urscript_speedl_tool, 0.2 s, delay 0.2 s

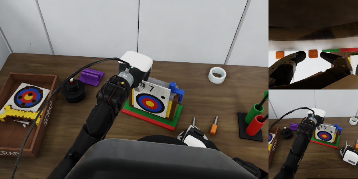R 210 802 421, 9 44 89, -99 -5 12, 29, tips -5 117 183, -5 165 178, -14 122 115, -33 124 111, -52 128 109. L 31 640 516, 21 97 15, 41 -22 88, 4, tips 9 133 173, 7 155 172, 17 123 114, 36 124 110, 55 128 108. Camera 815, 0 79 61, 100 0 0

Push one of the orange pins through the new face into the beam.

speedl(in_tool([0.000, 0.000, 0.000, 0.00, -0.01, -0.01]), a=5) # right
rq_move(249) # right
set_thumb([0.000, 0.012, -0.005]) # right
set_index([0.000, -0.008, -0.004]) # right
set_middle([0.000, 0.000, 0.000]) # right
set_ring([0.000, 0.000, 0.000]) # right
set_little([0.000, 0.000, 0.000]) # right
speedl(in_tool([-0.003, -0.001, 0.011, 0.00, 0.00, 0.00]), a=5) # left
rq_move(255) # left
set_thumb([0.000, 0.000, 0.000]) # left
set_index([0.000, 0.000, 0.000]) # left
set_middle([0.000, 0.000, 0.000]) # left
set_ring([0.000, 0.000, 0.000]) # left
set_little([0.000, 0.000, 0.000]) # left
